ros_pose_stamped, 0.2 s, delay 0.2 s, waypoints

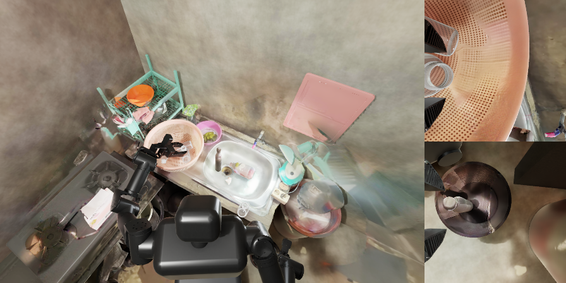R -20 -460 443, 17 -8 -98, -45 -89 0, 47. L 613 127 811, 38 -71 -59, -88 -48 1, 57. Camera -119 -47 2046, 54 -1 -84, -3 -100 -1
right_pose: {position: {x: -0.0202, y: -0.4599, z: 0.4427}, orientation: {x: 0.968, y: -0.232, z: 0.091, w: 0.021}}
right_gripper: {position: 0.0474}
left_pose: {position: {x: 0.6130, y: 0.1268, z: 0.8106}, orientation: {x: 0.767, y: -0.454, z: 0.388, w: 0.233}}
left_gripper: {position: 0.0568}

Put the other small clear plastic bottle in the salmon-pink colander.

right_pose: {position: {x: -0.0202, y: -0.4592, z: 0.4425}, orientation: {x: 0.968, y: -0.230, z: 0.092, w: 0.026}}
right_gripper: {position: 0.0475}
left_pose: {position: {x: 0.6064, y: 0.1296, z: 0.8228}, orientation: {x: 0.768, y: -0.454, z: 0.387, w: 0.233}}
left_gripper: {position: 0.0585}
